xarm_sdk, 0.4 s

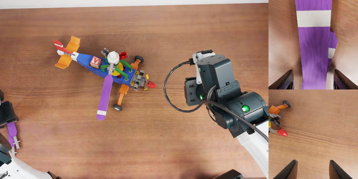R 292 -154 245, 60 10 -79, 15 -99 -1, 39. L 253 474 16, 0 -1 -100, 40 -91 0, 50. Camera 24 20 904, 36 0 -93, -3 -100 -1
right.set_servo_cartesian([291.6, -153.6, 245.2, -179.2, -37.6, 8.2])
right.set_gripper_position(353)
left.set_servo_cartesian([252.8, 474.2, 16.3, 179.7, 0.2, 23.9])
left.set_gripper_position(449)

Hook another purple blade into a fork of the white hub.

right.set_gripper_position(358)
left.set_servo_cartesian([251.6, 472.2, 13.3, 179.3, 0.1, 23.9])
left.set_gripper_position(416)
